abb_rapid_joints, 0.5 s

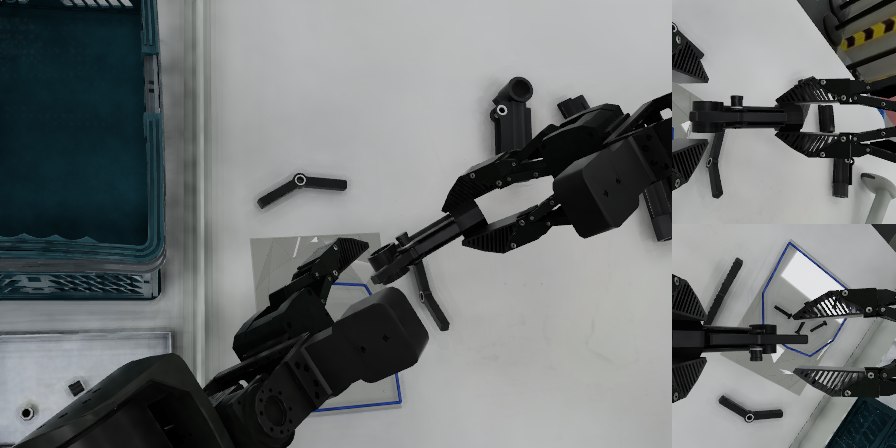R joints -52 -24 49 -48 21 -27 73, 508 -128 110, -8 44 -89, 83 52 18, 30. L joints -28 35 -63 -99 25 26 1, 456 -32 100, 54 -62 -57, -82 -54 -19, 46. Camera 295 193 846, 26 -25 -93, -6 -97 24
T_ROB_R: MoveAbsJ [-51.6,-23.6,49.4,-47.6,21.0,-26.7,73.3], vmax, fine, tool0;
T_ROB_R: g_MoveTo 29.9;
T_ROB_L: MoveAbsJ [-28.3,34.8,-63.4,-99.1,25.0,25.6,1.2], vmax, fine, tool0;
T_ROB_L: g_MoveTo 45.7;

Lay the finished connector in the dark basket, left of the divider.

T_ROB_R: MoveAbsJ [-51.6,-24.1,49.6,-48.4,21.5,-27.1,72.8], vmax, fine, tool0;
T_ROB_R: g_MoveTo 0.0;
T_ROB_L: MoveAbsJ [-28.5,34.2,-63.7,-98.1,24.7,25.2,1.0], vmax, fine, tool0;
T_ROB_L: g_MoveTo 46.3;
